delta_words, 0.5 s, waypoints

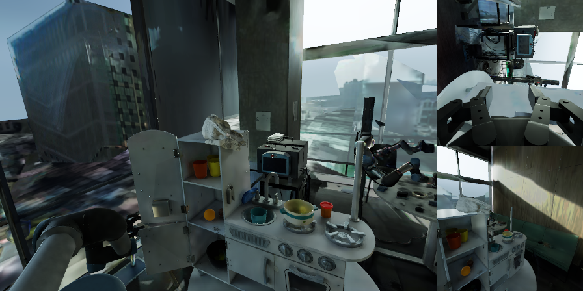R -483 682 1070, 69 21 69, 14 -98 15, 50. Camera 585, -2 24 97, 100 7 0

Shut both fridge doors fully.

R right 14 up 3 near 31 tipaway 0 close 35
